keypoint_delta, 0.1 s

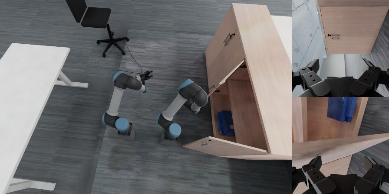R 658 1440 654, 75 65 12, -64 76 -11, 85. L 75 1308 898, 92 0 40, 0 100 0, 85. Camera 1855, 0 91 42, 100 0 0

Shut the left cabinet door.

R512499489503494497498502499 L500500500500504500500495500
